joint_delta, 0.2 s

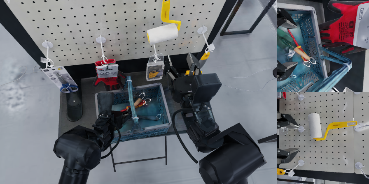R joints 2 -9 10 -142 -16 49 -20, 513 -177 458, 100 1 -5, 1 -100 -1, 54. L joints -9 3 -21 -101 27 61 20, 501 24 148, 66 -26 -71, -25 -96 12, 85. Camera 213 -21 920, 42 -6 -91, -13 -99 0

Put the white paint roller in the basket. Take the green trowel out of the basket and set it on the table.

R379519505457445643452494 L402489473646581538533499
